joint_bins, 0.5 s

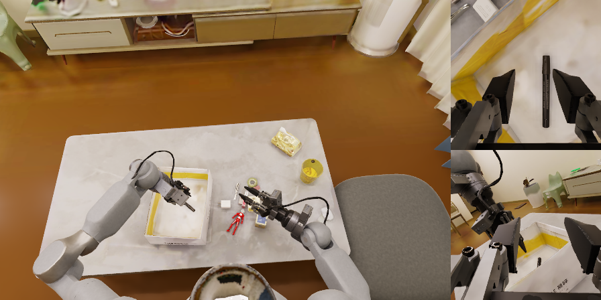R joints -78 53 20 108 51 -3 -36, 433 -75 277, 61 79 3, 73 -55 -41, 44. L joints 7 -42 36 -90 7 -15 74, 471 155 139, -2 -36 -93, -69 68 -25, 39. Camera 28 0 1331, 49 -2 -87, -7 -100 -2

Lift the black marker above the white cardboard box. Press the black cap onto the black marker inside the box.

128 128 128 128 128 128 128 118 103 135 141 120 109 135 134 103
